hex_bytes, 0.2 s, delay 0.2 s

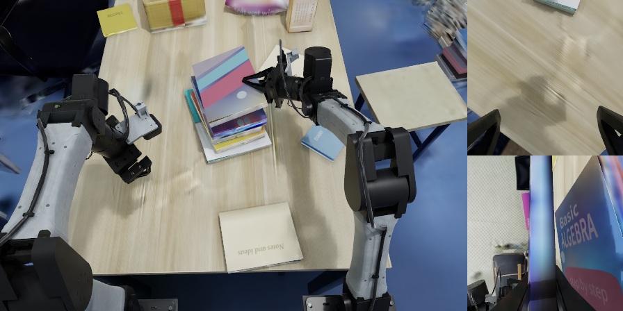R 33 670 569, -91 22 36, 24 97 0, 18. L -234 672 360, 16 96 24, 65 8 -76, 97. Camera 842, -1 88 47, 100 1 0

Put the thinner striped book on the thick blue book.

7F881A8068087FC811FFF7FB800801800800800007
